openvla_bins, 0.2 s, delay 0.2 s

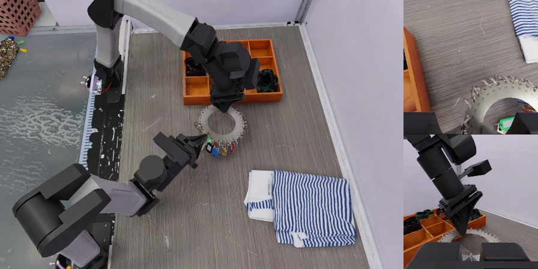R 6 10 787, 66 -70 28, 75 59 -30, 1. L 71 -89 866, 46 57 68, -25 82 -52, 27. Camera 832, 0 -45 -89

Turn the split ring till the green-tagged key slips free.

122 137 135 121 121 131 58 131 127 121 123 131 125 0
